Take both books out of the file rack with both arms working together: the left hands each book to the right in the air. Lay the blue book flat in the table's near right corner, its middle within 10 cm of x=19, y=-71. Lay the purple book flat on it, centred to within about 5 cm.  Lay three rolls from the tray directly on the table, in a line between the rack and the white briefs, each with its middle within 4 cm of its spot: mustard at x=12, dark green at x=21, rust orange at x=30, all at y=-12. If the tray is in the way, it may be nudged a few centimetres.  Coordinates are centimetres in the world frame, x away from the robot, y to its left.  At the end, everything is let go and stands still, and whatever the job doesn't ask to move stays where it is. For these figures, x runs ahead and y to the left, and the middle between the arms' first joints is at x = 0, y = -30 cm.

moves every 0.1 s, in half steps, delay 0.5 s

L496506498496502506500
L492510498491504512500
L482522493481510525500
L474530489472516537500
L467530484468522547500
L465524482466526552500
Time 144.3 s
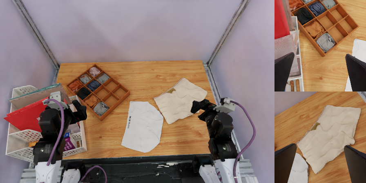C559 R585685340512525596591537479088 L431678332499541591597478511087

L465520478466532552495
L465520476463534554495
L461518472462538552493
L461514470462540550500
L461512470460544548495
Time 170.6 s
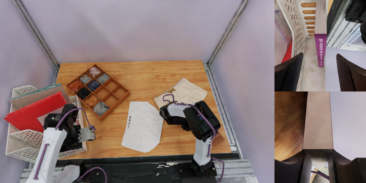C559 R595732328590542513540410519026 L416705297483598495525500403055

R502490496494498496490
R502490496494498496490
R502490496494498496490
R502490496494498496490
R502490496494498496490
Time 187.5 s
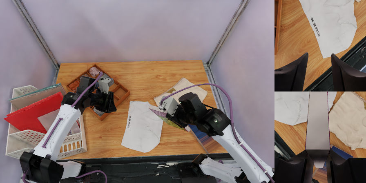C559 R547686323463581545550476583020 L472694341556574536580463453037

R612494513515560429490 L442544541481422527500
R614494509515558427490 L440544543483422527500
R616502505516556425490 L436540543489422528511
R620512502516554423490 L432540541493422530511
R622526496516552419490 L430536537499422532517
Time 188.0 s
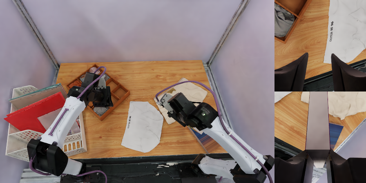C559 R561689325508587549563457565020 L464702349528587541596471497037

R629538488512552414490 L426534539501420532510
R625538486510548412490 L422536542502424532514
R621534486510546412490 L418540546502428532508
R613530487508538416490 L407554556503444528507
R605530489506530420490 L399566561501456524500
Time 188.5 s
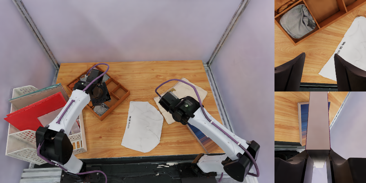C559 R572695327546578542565438543020 L457708358499592540591485538049

R589532490503514434490 L405570558501472518500
R572536495503502446490 L423568556503482514500
R554532501504492458490 L450552544508492510500
R546528504502488464490 L467542528506496510500
R538520504498486466490 L479532513504498510500
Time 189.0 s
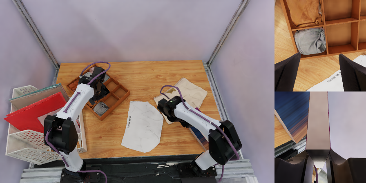C559 R586710325577560521555420524020 L447715366475590536576495565064

R536516502496486466490 L484530501498498510500
R530512501497486472490 L484530493495498512500
R528510499499488476490 L484528489493498512500
R524502497501490480490 L483526487493498512500
R522500497501492482490 L481526487493498512500
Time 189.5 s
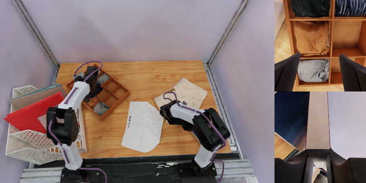C559 R593724324587548514545413518021 L436724375470588536569494573065

R520498497501494484490 L485524487494498510500
R520498495501494484490 L488516491496498508500
R520498495499494484490 L494506498
R520498495499494484490
R518498495499494486490
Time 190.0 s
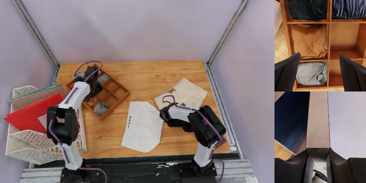C559 R594726324589543516540411520021 L436725375468588536569495573065

R514494495499496488490
R510490496496498492490
R506490496496498494490
R506488496494498494490
R504488496494498496490
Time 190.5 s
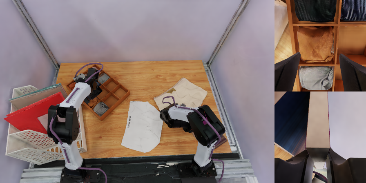C559 R595727324590540518536409520021 L434728374465587534568499573065

R504488498494498496490
R504490498494498496490
R504490496494498496490
R504490498494498496490
R502490498494498496490
R502490498496498496490
R502490498
R502492498
R502494500
R502496502
R500496502
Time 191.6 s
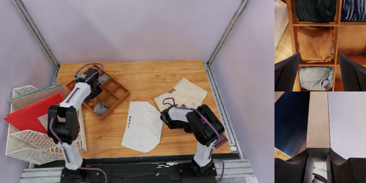C559 R596727324591538518535408519021 L434728374465587534568499573065

hold
hold
hold
hold
hold
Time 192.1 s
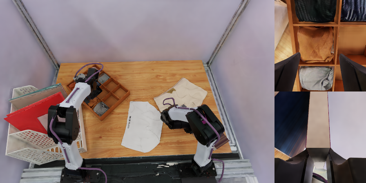C559 R597727323591538518534408521021 L434728374465587534568499573065

hold
hold
R498504500502502504490 L498506498498500498500
R498508498502502506490 L496512496496502500500
R494514496505504512514 L492518492494500500500
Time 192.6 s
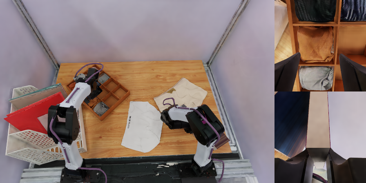C559 R597726324591537518533408521021 L434728374465587534568499573065

R490520496507506516500 L488524489492500500500
R488526493511506523513 L488524489492500502500
R484534493513508527500 L490524490494500502500
R480540493513510531513 L492520490494500502500
R476546493512512535513 L490518492
R467546488510512533513 L488514493
R459544484511512531500 L488514493
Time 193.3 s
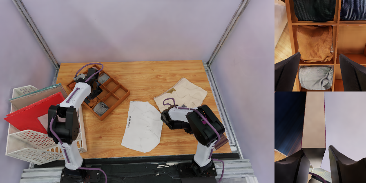C559 R597726323591537518533408521034 L435728374466588533568499573065

R451540482511510527500 L492514494
R443536477511510525500 L494512496
R441522473509506522500 L494506498
R441508469505504520500 L496500500
R445488471503496518500 L498498502
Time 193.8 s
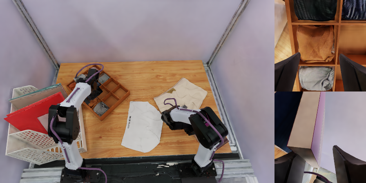C559 R596728322589542518539410518050 L434729374465588532568500573065

R449474476503492518500 L500496502
R455470480505492520500 L500496502
R461476482505494520500
R465486482501498520500
R469494485501500518500
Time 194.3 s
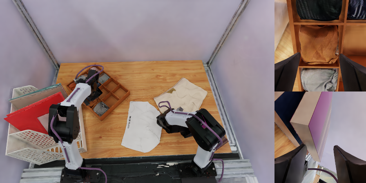C559 R589727319587544524540410519050 L434731373465589531568502573065

R469500487501502520500
R469502487501502520500
R469502487503502520500
R469504487501502520500
R471504489503502522500
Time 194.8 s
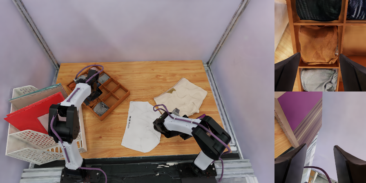C559 R586719317583544534538410522050 L434731373465588531568502573065

R472508489503506522500
R474514491503508522500
R476518491501508520500
R476522491501508520500
R476522491501508522500
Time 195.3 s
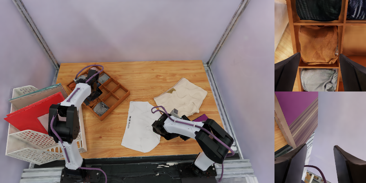C559 R584715316582543538536410526050 L434731373465588531568502573065

R476522491501510522500
R478522493501510520500
R480520495501508518500
R486518495501506512500
R492514496502504508500
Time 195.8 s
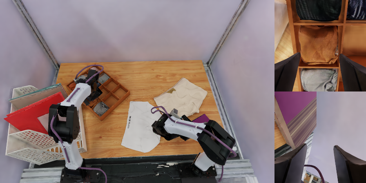C559 R584714316581544539536410526050 L434731373465588531568502573065

R496508500502502504500
R498504502
hold
hold
hold
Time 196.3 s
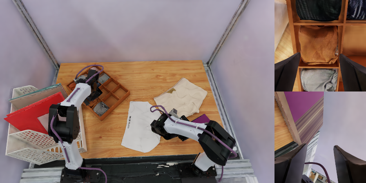C559 R581716315579550536543413525050 L434731373465588531568502573065

hold
hold
hold
hold
L496498502
L494496502
L494496502
L496496502
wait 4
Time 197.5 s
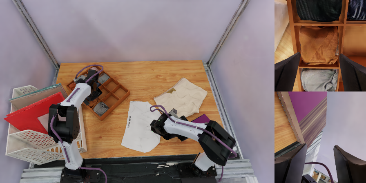C559 R580717315578551536545414523050 L433731373465588531568502573065

hold
hold
hold
hold
hold
hold
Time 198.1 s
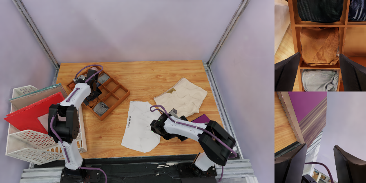C559 R580717315578551536545414523050 L433731373465588531568502573065

L500502500
L500508500498500500500
L500516498
L500522498494500500500
L500528496492502500500
L500532496492502500500
L502538494490502500500
L502542494490500502500
L502542494490500502500
L502542494490500502500
L502542494490500500500
L502540494490500500500
L502540494490500500500
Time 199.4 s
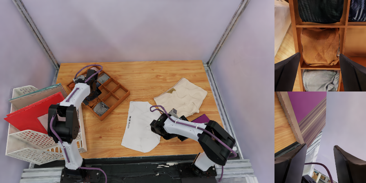C559 R580717315578551536545414523050 L432731373465589531569502573065

L502536494490500500500
L502522496
L502514494
L502508494
L502502494
L502500494
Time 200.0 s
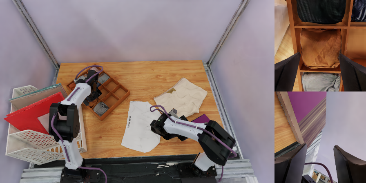C559 R581717315578551536545414523050 L432734373465589528569504573065

L500500496
L500498496
L500498496
L500498496
L500498496
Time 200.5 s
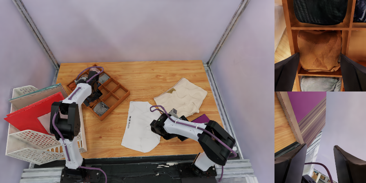C559 R581717315578550536545414523050 L433736373465590527569505572066

L498498496
L498498496
L498498498
hold
L498498498500500502483
L498498498500500502483
L498498500502500502486
L496498502502500502491
L498498504502500502491
L498498504504500502491
L500494508
L499492512504500500490
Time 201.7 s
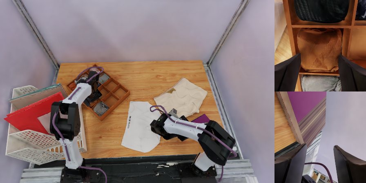C559 R581717315578550536545414523050 L433736372465590525569506572058

L501490522
L502490532
L506490542
L506494542
L504498532
L506496538506500498490
L508496542508500496490
L510494547510500496490
L512494549512500497490
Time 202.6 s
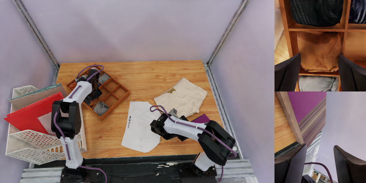C559 R581717315578550536545414523050 L433735374465590524569508572058

L512494551514500495490
L514494553514498495490
L512496551516500495490
L512496547516498495490
L512496541516500495490
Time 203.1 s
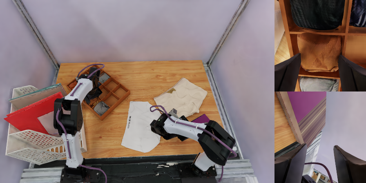C559 R581717315578550536545414523050 L433736376464591520569511572058

L510496541516500495490
L510496541516500495490
L512496541516500495490
L512496541516500495490
L510496539516500495490
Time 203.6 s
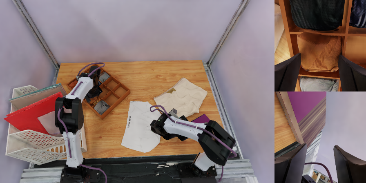C559 R581717315578550536545414523050 L433736377463591520569512572058

L508496532514500497490
L507494524510500496490
L505494514506500498490
L504496506
hold
L500498496
L500498496
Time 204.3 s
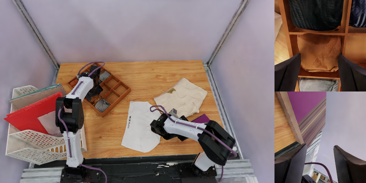C559 R581717315578550536545414523050 L434736381465590525569507572058

L500498496
L500498496
L500498496
L500498496
L500498496
L500498496
L500498496
L500492496500500500490
L500484498502500500490
L500466500508500498490
L500448502512500499490
L500420504518500497490
L502392506526500497490
L498362504534500498490
L498346504538500496490
L508340490538500498490
L515350471532500498490
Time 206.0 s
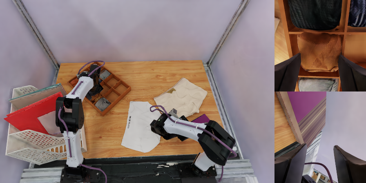C559 R581717315578550536545414523050 L434734383466590527569504573058

L537380434516504501490
L555402402504506504490
L552440362490518510490
L540468336481528513490
L519498313473536517490
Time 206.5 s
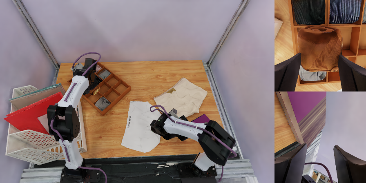C559 R581717315578550536545414523050 L436712385469584545568487572058

L507514304469544521490
L511522306469552523490
L515528306467558522490
L517536311467558522490
L513544314465556522490
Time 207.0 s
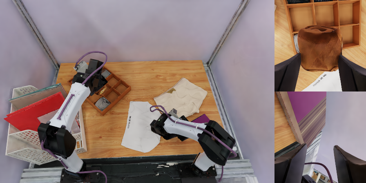C559 R581717315578550536545414523050 L450693367477580556577479561058

L506568330467550522490
L499588344469542523490
L495606360471536523490
L492612371475530521490
L489614391479522519490
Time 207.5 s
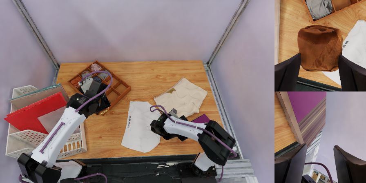C559 R581717315578550536545414523050 L457692339488582556592488537058

L488612407483516515490
L487610437489508512490
L486612457494502510490
L485608475498498508490
L485602481500496508490
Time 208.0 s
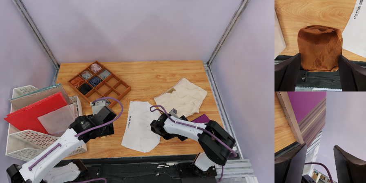C559 R581717315578550536545414523050 L463707310497588547600499508058

L487586487502498508490
L483574487502498508490
L478556489502498510490
L474546489499498512490
L472532491499498512528
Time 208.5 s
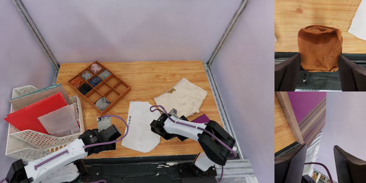C559 R581717315578550536545414523050 L463724302498590543600501503058

L466530490497498514528
L463526488497498516523
L461526488497498518500
L459526486495498518500
L459526486495500520500
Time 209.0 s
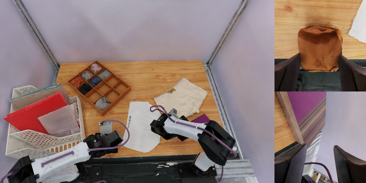C559 R581717315578550536545414523050 L466733301501590545600498503062

L461524486495500518500
L471516489495500514500
L478508493498500510500
L486504495498500506500
L492502496
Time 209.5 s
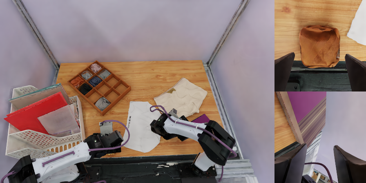C559 R581717315578550536545414523050 L465735301499589545600499504086

L494502498
hold
hold
hold
hold
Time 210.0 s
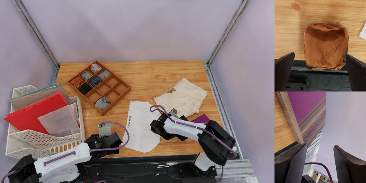C559 R581717315578550536545414523050 L462736300495590544600504504086

L502486500
L502472502
L504440510
L511408521502498496500
L524390553506490492500
L523394573506482494500
L519414601504474498494
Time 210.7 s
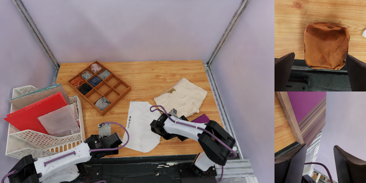C559 R581717315578550536545414523050 L460737299492590543600506504086

L518430619502470500494
L514440637506468498491
L507444644508466496495
L495450650510468494491
L487454654512468497494
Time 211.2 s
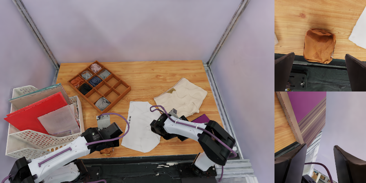C559 R581717315578550536545414523050 L463722307491589544599504512085

L471464651512468497490
L463470650512470497494
L447476646512470499500
L441478645514470499500
L427486639514472499500
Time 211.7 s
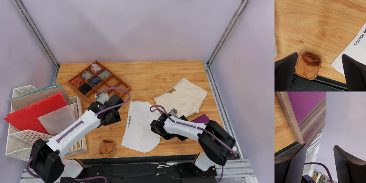C559 R581717315578550536545414523050 L462713336478589541592505538070

L418490632514472501500
L408496626514472501500
L404498626516472501500
L404510622514478501500
L404520620514484501500
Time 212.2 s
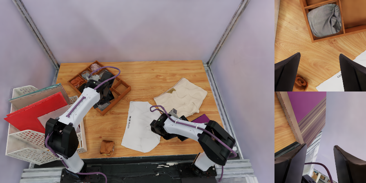C559 R581717315578550536545414523050 L451712362469587537581504558065

L417534608514492501500
L431542599514498499500
L458538578514502499500
L477530571516504497500
L495514558518506495500
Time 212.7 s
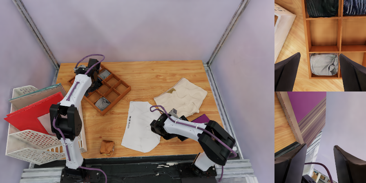C559 R581717315578550536545414523050 L433717381461586532570505571065

L504504552520506495500
L506494544518506495500
L508496534514504495500
L509496526510504494500
L509496524510504494500
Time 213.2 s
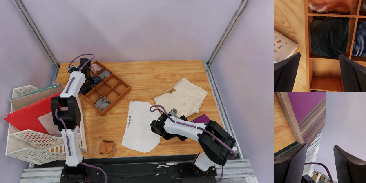C559 R581717315578550536545414523050 L419729391458586529566508575065

L509498524510502494500
L511496525510502492500
L509498520508502494500
L507498514506502494500
L504500510
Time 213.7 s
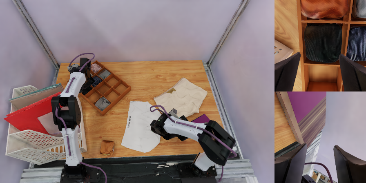C559 R581717315578550536545414523050 L419729393458585532567505574065

L502498506
hold
hold
hold
hold
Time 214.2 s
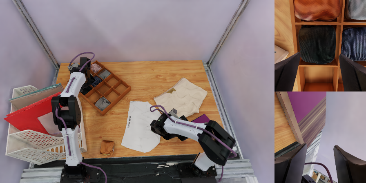C559 R581717315578550536545414523050 L420729396460585536568501573065

hold
L494502498
L492506496498500502500
L490510496
L490516494496500502500
L492516494
L496516494
L498512494
L498510494
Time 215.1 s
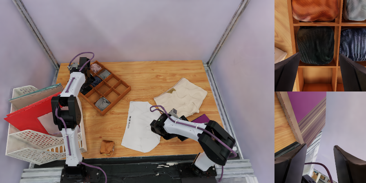C559 R581717315578550536545414523050 L420729396461585537568500573065

L500508494
L500506494
L500506494
L500504496
hold
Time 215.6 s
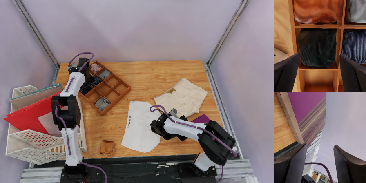C559 R581717315578550536545414523050 L419730396461585536568500573065

hold
hold
L500504498
L498510498498500500500
L498516498496500500500
L498516500496500500500
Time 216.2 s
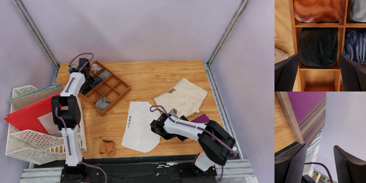C559 R581717315578550536545414523050 L419731396461585535568501573065

L500520498494500500500
L500516500
L500514500
L500516498496500500500
L500516498
L500514498
L500512498
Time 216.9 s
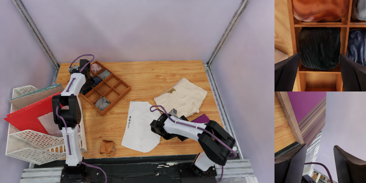C559 R581717315578550536545414524050 L419734395461586533568503573065

L500510498
L500510498
L500508498
L500508498
L500506498
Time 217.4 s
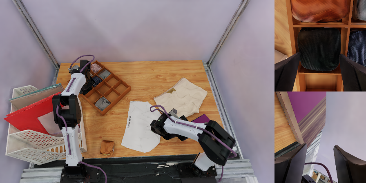C559 R581717315578550536545414524050 L419735395461586533568503573065

L500504498
hold
hold
hold
hold
L498498496
